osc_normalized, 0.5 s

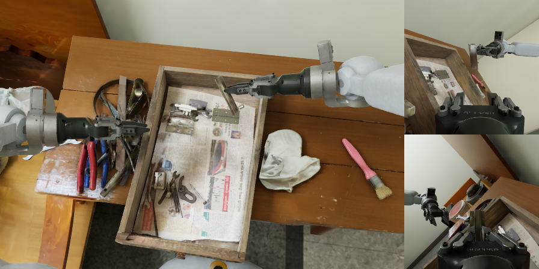R 514 46 176, -2 95 -32, 70 -21 -68, 14. L 394 233 171, 23 -95 -23, -52 -32 79, 45. Camera 89 61 951, 36 4 -93, 12 -99 0

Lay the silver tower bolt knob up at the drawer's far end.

[0.100, 0.025, -0.052, -0.279, -0.229, 0.179, 1.00, -0.069, 0.392, -0.028, 0.244, -0.104, -0.106, 0.12]
